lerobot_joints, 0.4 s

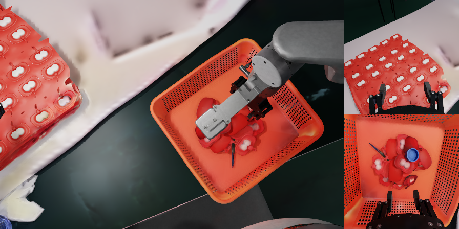R joints 83 56 -91 -121 6 45 77, 307 -149 129, -4 9 -99, 94 33 0, 39. L joints 6 61 -19 -123 -74 59 10, 465 324 268, 80 -19 -57, -26 -96 -4, 71. Camera 179 68 989, 19 -8 -98, -38 -92 0
{"right_j1.pos": 83.2, "right_j2.pos": 56.0, "right_j3.pos": -91.5, "right_j4.pos": -121.3, "right_j5.pos": 6.5, "right_j6.pos": 45.1, "right_j7.pos": 77.4, "right_grip.pos": 55, "left_j1.pos": 6.3, "left_j2.pos": 60.9, "left_j3.pos": -18.8, "left_j4.pos": -123.3, "left_j5.pos": -74.4, "left_j6.pos": 58.8, "left_j7.pos": 10.2, "left_grip.pos": 100}

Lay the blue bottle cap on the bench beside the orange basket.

{"right_j1.pos": 80.5, "right_j2.pos": 49.7, "right_j3.pos": -92.0, "right_j4.pos": -119.4, "right_j5.pos": 6.9, "right_j6.pos": 57.9, "right_j7.pos": 73.4, "right_grip.pos": 55, "left_j1.pos": 6.3, "left_j2.pos": 60.9, "left_j3.pos": -18.8, "left_j4.pos": -123.3, "left_j5.pos": -74.4, "left_j6.pos": 58.8, "left_j7.pos": 10.2, "left_grip.pos": 100}
